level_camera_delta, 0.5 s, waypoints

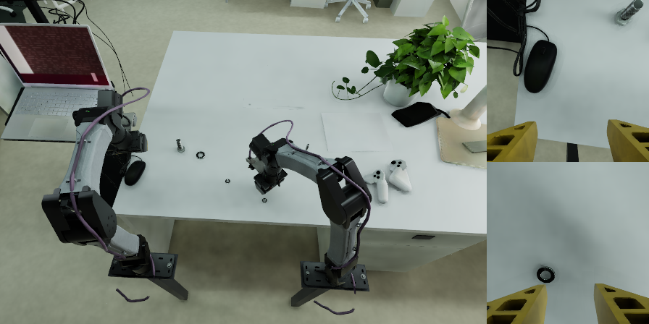R 98 877 471, -3 100 5, 78 -1 62, 33. L -354 711 519, -4 94 33, 99 0 12, 50. Camera 935, 1 83 55, 100 -1 0

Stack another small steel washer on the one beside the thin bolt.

R490507481501502501501 L500500500500500500501
